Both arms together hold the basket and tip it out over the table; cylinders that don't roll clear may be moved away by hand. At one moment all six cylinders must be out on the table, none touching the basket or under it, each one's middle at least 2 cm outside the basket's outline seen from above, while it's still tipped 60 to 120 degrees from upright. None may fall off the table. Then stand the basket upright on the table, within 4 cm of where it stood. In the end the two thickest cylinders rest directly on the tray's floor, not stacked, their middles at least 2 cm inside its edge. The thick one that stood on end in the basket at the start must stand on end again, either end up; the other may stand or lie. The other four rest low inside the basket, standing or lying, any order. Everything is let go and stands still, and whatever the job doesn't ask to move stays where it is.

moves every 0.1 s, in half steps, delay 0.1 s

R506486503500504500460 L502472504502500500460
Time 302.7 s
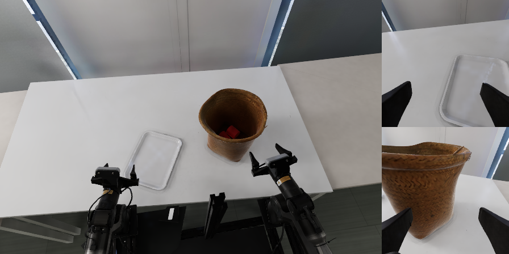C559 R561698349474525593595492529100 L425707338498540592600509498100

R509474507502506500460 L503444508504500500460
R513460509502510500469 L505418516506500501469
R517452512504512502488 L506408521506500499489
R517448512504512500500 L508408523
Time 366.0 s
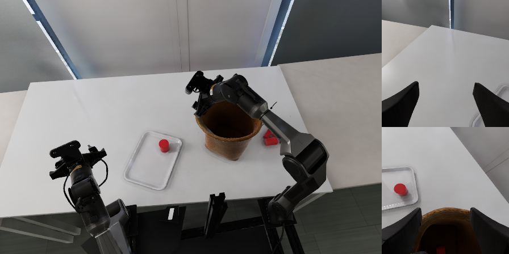C559 R502668388461579547551476582072 L397673335451550571585509552079

R577494513503510490500
R583494512503510488500
R595494515503512486500
R576496509503510488500
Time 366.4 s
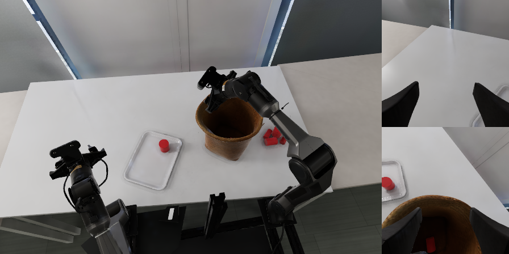C559 R514665391467579552555471578072 L397673335451550571585509552079

R578496507503510490500
R584498508503512490500
R595496511503514488500
R576498507501510490500
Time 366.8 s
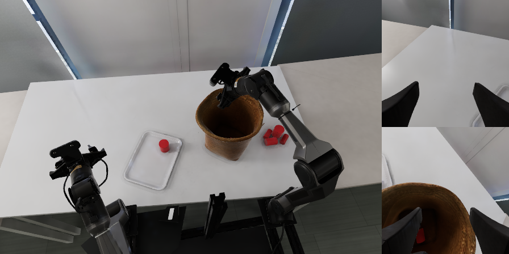C559 R527663394475578558559465573072 L397673335451550571585509552079

R576500503501510490500
R584502502501512488500
R596502503501514488500
R576504501501510490500
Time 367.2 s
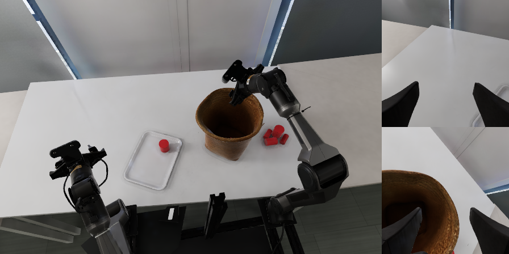C559 R537661396481577561561461569072 L397673335451550571585509552079

R576508499501510490500
R581510497499510488500
R594510501501512488500
R572508501501510490500
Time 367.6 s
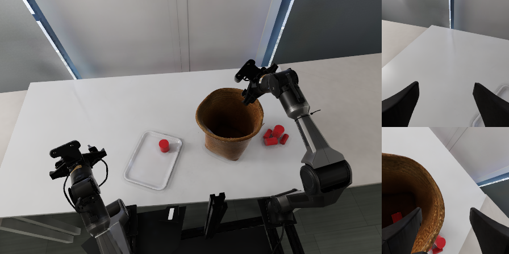C559 R552662397490577563563456564072 L397673335451550571585509552079

R572516501499508490500
R574524501497508490500
R588530502495510488500
R564524498497506492500
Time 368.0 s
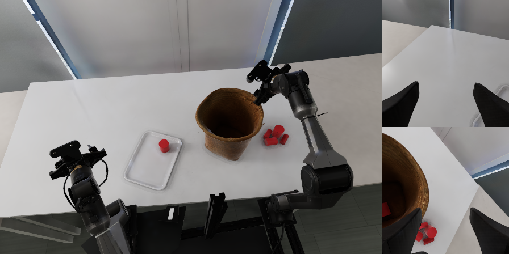C559 R562664398497578563564453561072 L397673335451550571585509552079

R558534497493506491500
R560546497489504493500
R570556498485506491500
R552550499486504495500
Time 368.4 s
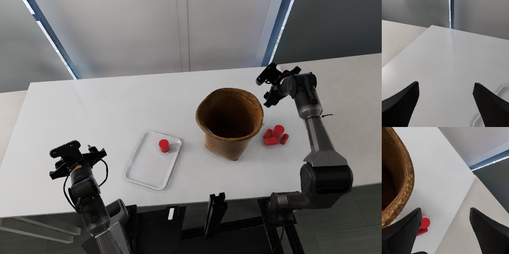C559 R575669398505580560563451560072 L397673335451550571585509552079

R546562498482502496500
R545572496478502498500
R551584495474502496500
R539568493478500498500
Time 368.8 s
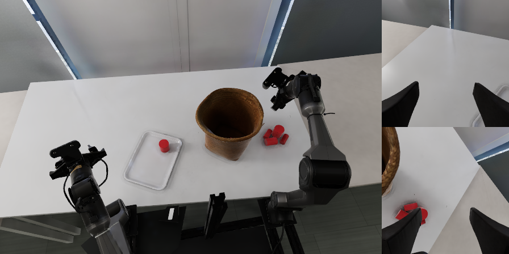C559 R581676398508584554562454563072 L397673335451550571585509552079

R535570489478500500500
R535576485476500500500
R540590482470500501500
R530574485476500502500
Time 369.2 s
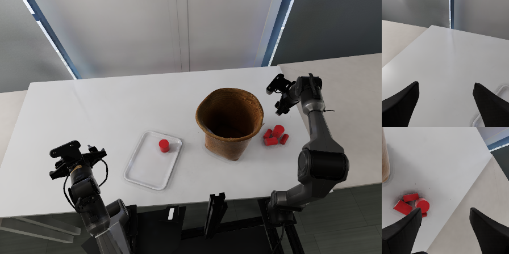C559 R588688397510590542561461569072 L397673335451550571585509552079

R528574480474498504500
R526580474472498503500
R529592468467496505500
R521576470471498505500
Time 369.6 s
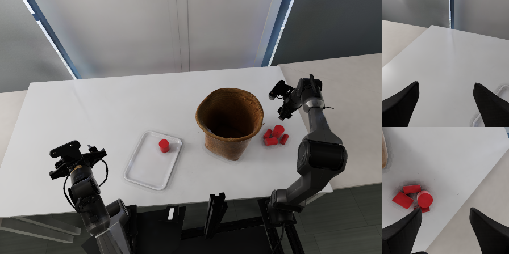C559 R593699396509595531560470574072 L397673335451550571585509552079

R519576466471496507500
R520580460469496507500
R520588454467496509500
R514574457471498509500
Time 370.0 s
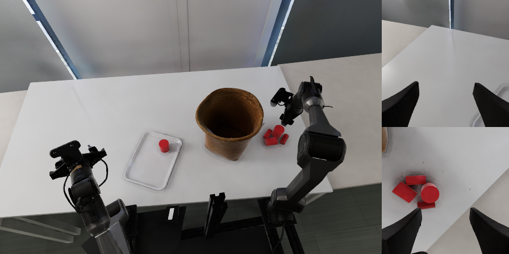C559 R597710392507598519559480579072 L397673335451550571585509552079

R510564459473498510500
R506554460475496510500
R506550460477496508500
R504546460479498508500
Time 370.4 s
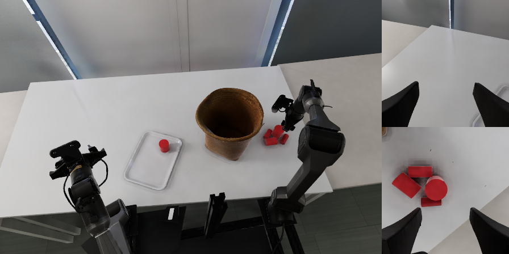C559 R599716390505599511557488581072 L397673335451550571585509552079

R501540464481500508500
R501534468483500509500
R499530470485500507500
R499528470485500507500
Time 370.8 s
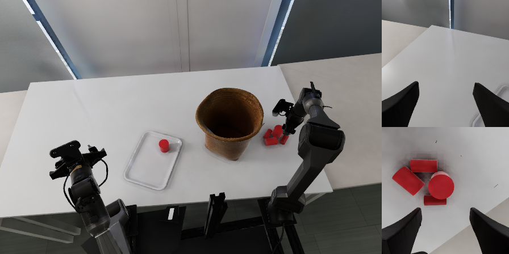C559 R600721387503600505556494583072 L397673335451550571585509552079

R499528470485500507500
R499528470485500507500
R499524472487500507500
R496518474489500507500
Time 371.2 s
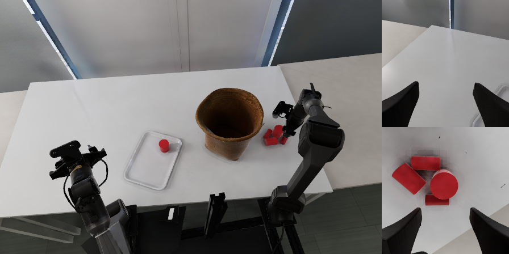C559 R601724386502600503556497583072 L397673335451550571585509552079

R496514476489500505500
R494512477491502505500
R494512477491502505500
R494512477491502505500
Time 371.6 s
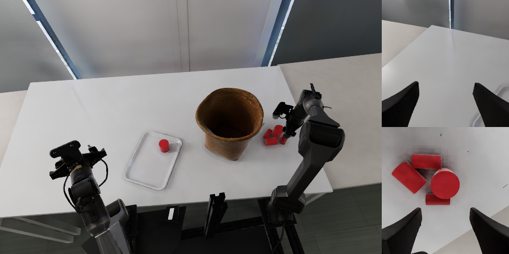C559 R601724385502600502555498583072 L397673335451550571585509552079

R496508482491502505500
R497504488494502503500
R499502494
hold
